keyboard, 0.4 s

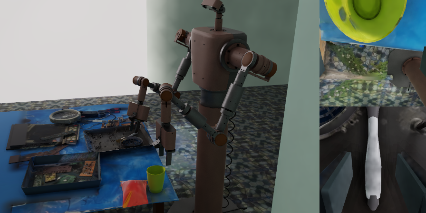R -155 841 1896, -23 93 -29, -77 0 63, 35. L 23 737 1362, -2 100 3, -35 -3 94, 78. Camera 888, 0 34 94, 100 0 0

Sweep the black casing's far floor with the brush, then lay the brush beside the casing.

R> f9 s2 x2
